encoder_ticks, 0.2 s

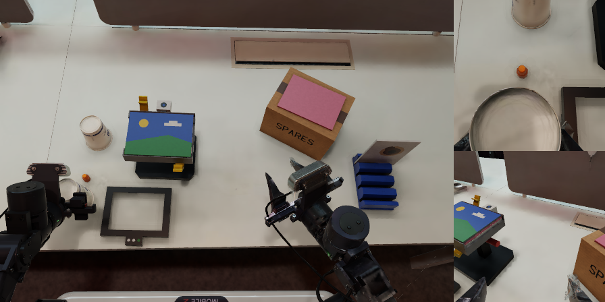R joints 26 41 38 -9 -3 0, 275 -166 260, 86 47 -21, 47 -88 -2, 59. L joints -2 50 41 -38 -1 -1, 278 298 116, 64 -2 -77, -2 -100 1, 59. Camera 8 -11 957, 41 -6 -91, -2 -100 6
2346,2517,2483,1950,2016,2044,59,2028,2615,2512,1610,2034,2041,59

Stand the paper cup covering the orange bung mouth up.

2360,2519,2484,1952,2010,2129,63,2013,2627,2568,1575,2097,1979,56
